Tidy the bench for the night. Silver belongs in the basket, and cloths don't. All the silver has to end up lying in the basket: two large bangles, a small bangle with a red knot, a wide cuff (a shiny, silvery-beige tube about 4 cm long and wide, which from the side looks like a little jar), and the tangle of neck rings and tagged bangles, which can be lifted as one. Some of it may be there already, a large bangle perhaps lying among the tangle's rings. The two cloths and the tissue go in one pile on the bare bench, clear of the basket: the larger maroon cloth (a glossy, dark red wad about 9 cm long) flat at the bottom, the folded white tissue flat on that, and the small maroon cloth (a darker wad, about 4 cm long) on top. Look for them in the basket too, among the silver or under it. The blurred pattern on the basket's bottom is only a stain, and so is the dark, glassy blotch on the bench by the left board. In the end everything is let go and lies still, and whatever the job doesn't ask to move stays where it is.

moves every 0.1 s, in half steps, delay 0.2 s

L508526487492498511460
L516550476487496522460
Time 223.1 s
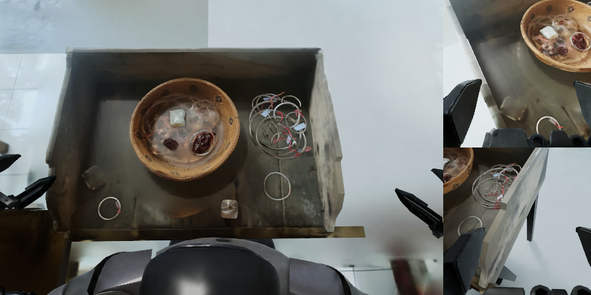C571 R586606274463555574591505542081e575598211 L413608280541557571588496453082e420602216

L525568467479502529460
L525572465477506529479e521500455
L523566469480508525492e520492461
L525564469483514520500
L530562472483520518500
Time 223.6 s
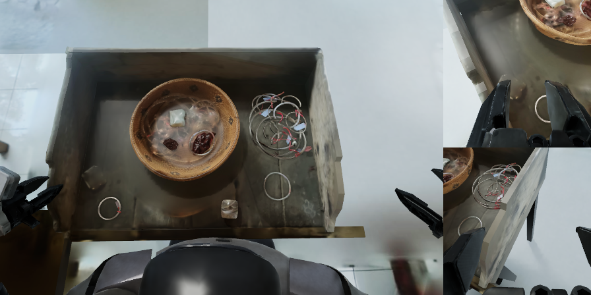C571 R586606274463555574591505542081e575598211 L416622272529573562588504453029e423604209

L525566469481518517500
L523570467481518519500
L523572465481520519500
L523568465481520517500
L513542478488514512500
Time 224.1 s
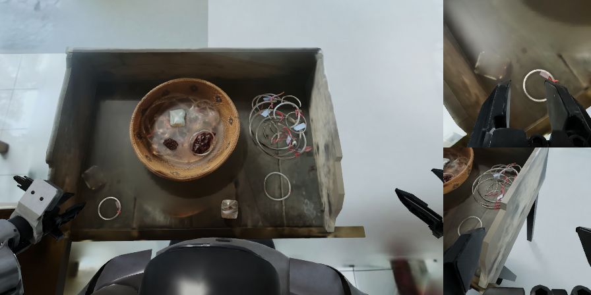C571 R586606274463555574591505542081e575598211 L423636266528583548580507441029e427604203

L511536481491516507500
L511534483489518504500
L511538479488518502500
L509532481488516502500
L504522486491512503500
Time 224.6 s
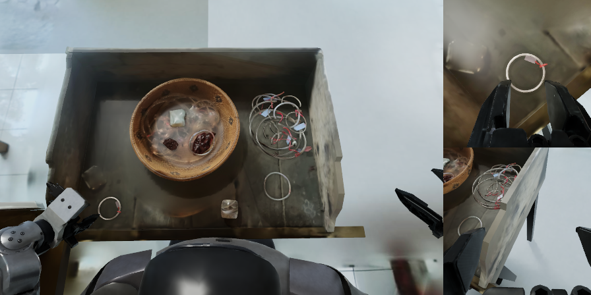C571 R586606274463555574591505542081e575598211 L426645262529588537572505431029e428604202

L504518488493510503500
L504516488494510501500
L504516488494510501500
L503514490494510501500
L503514490494510501500
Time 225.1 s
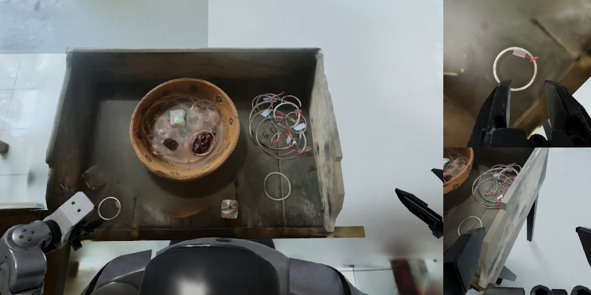C571 R586606274463555574591505542081e575598211 L427648260531590531567503426029e428603202

L503514490494510499500
L503514490494508499500
L501508494496506499500e496490501
L501504496e498490502
hold
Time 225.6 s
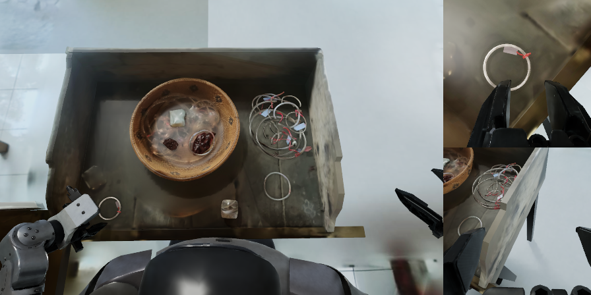C571 R586606274463555574591505542081e575598211 L428651258533591525561500421029e427603203

hold
hold
hold
hold
hold
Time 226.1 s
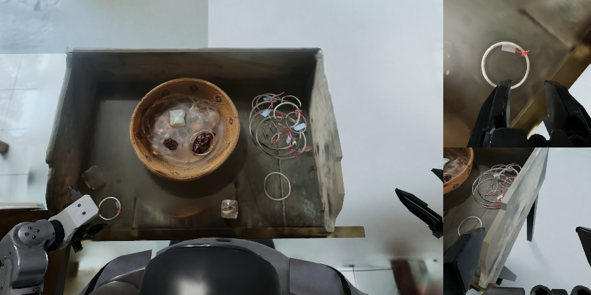C571 R586606274463555574591505542081e575598211 L428651258532591524561500420029e427602203

hold
L502504500
L504508503
L506512503
L506512503
L504512503
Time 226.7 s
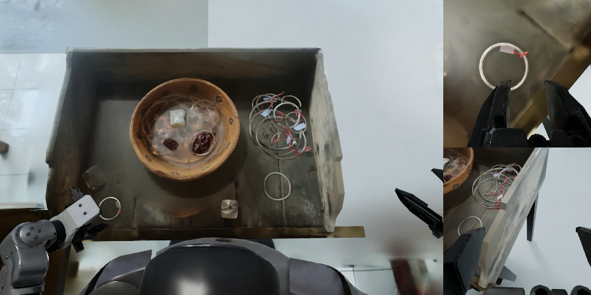C571 R586606274463555574591505542081e575598211 L428652258534591525561499421029e427602203

L504512503
L504514503
L502514500
L504512501
L504512503
